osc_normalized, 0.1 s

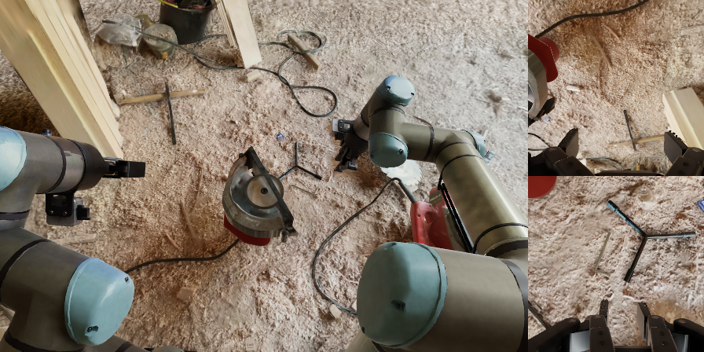R 581 -158 128, -2 20 -98, 100 -4 -3, 32. L 371 337 419, 47 1 -88, 0 100 1, 88. Camera 77 37 976, 47 3 -88, 6 -100 0

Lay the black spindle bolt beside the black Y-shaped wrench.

[0.065, -0.104, -0.013, 0.011, 0.008, 0.082, 0.26, 0.000, 0.000, 0.000, 0.000, 0.000, 0.000, -1.00]
